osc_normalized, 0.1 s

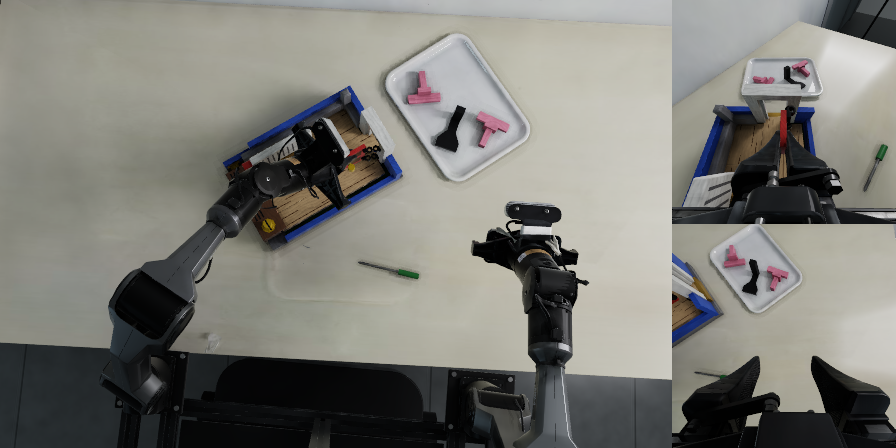R 288 -318 167, 44 -1 -90, -2 -100 0, 69. L 417 -26 123, 41 -63 -66, -83 -56 1, 7. Camera 127 -26 1315, 14 1 -99, 7 -100 0

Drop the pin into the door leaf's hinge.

[0.002, 0.001, 0.001, -0.003, 0.000, 0.006, -0.40, -0.002, 0.001, 0.003, 0.000, 0.000, 0.000, 1.00]
